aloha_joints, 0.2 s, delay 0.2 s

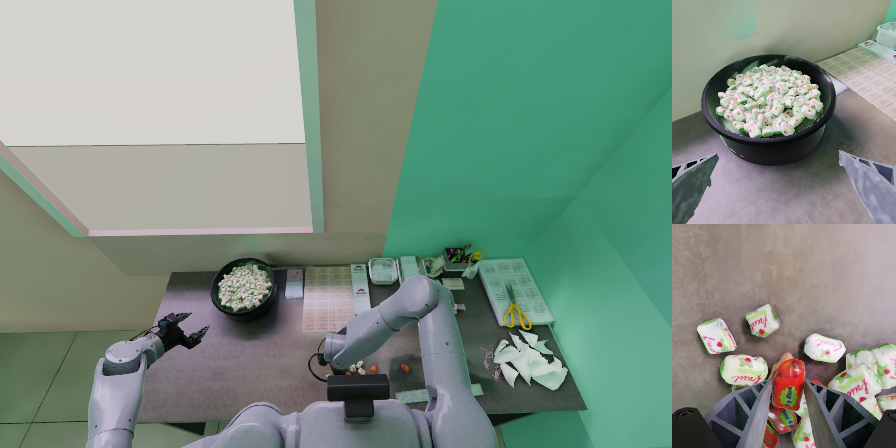R joints 5 -88 -47 -106 110 39 -20, 238 18 25, 0 0 -100, 99 -12 0, 19. L joints 153 -21 -139 -84 -54 4 -51, 360 493 202, 70 -41 -58, -52 -86 -2, 83. Camera -56 46 1220, 63 -2 -77, -2 -100 1
[2.674, -0.371, -2.420, -1.462, -0.936, 0.070, -0.889, 1.00, 0.082, -1.530, -0.826, -1.849, 1.924, 0.688, -0.356, 0.23]

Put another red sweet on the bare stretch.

[2.674, -0.371, -2.420, -1.462, -0.936, 0.070, -0.889, 1.00, 0.173, -1.525, -0.811, -1.912, 1.982, 0.691, -0.350, 0.00]
